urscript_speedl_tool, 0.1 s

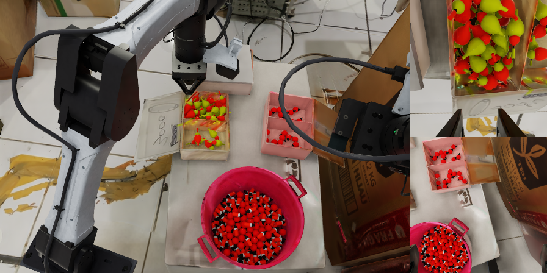R 251 415 198, 13 91 40, 94 1 -33, 98. L -11 605 423, 0 99 -14, 0 -14 -99, 28. Camera 713, 3 90 44, 100 -4 0

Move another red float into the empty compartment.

speedl(in_tool([0.000, 0.000, 0.000, 0.00, 0.00, 0.00]), a=5) # right
rq_move(0) # right
speedl(in_tool([0.000, 0.004, 0.006, -0.06, -0.04, 0.00]), a=5) # left
rq_move(186) # left
